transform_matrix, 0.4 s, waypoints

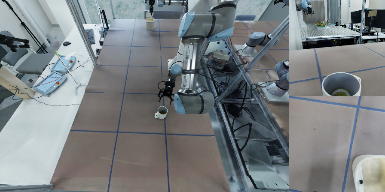R 341 -788 248, 5 5 -100, 17 -98 -4, 88. L 219 570 111, 27 91 -31, 96 -29 0, 88. Camera 378 1118 1024, 2 -56 -83, -100 -3 0
right matrix: 0.984 0.172 0.053 0.341 0.169 -0.984 0.049 -0.788 0.061 -0.039 -0.997 0.248; gripper: 0.088
left matrix: 0.093 0.957 0.273 0.219 0.299 -0.289 0.909 0.570 0.950 -0.003 -0.314 0.111; gripper: 0.088

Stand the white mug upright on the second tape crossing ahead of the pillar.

left matrix: 0.074 0.958 0.277 0.222 0.252 -0.287 0.924 0.581 0.965 0.001 -0.262 0.077
